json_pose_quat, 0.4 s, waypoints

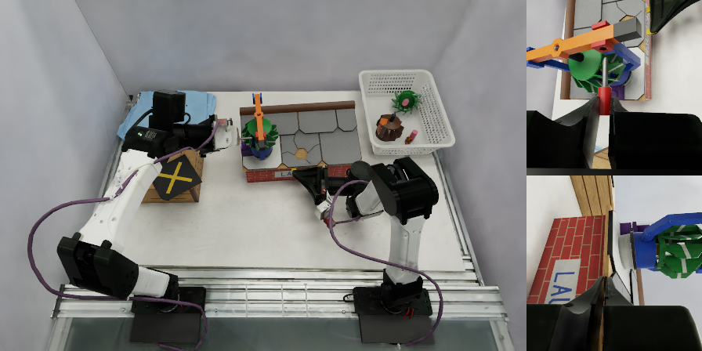R 344 -57 105, 5 100 -1, 11 0 99, 3. L 339 116 299, 33 -82 -46, -86 -7 -50, 14. Camera -157 10 958, 51 3 -86, 1 -100 -4
{"right": {"position": [0.344, -0.057, 0.105], "rotation": [0.020, -0.058, -0.708, -0.703], "gripper": 0.003}, "left": {"position": [0.339, 0.116, 0.299], "rotation": [0.150, 0.537, -0.666, 0.496], "gripper": 0.014}}

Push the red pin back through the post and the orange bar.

{"right": {"rotation": [0.022, -0.064, -0.708, -0.703], "gripper": 0.000}, "left": {"position": [0.341, 0.111, 0.300], "rotation": [0.147, 0.538, -0.665, 0.497], "gripper": 0.000}}
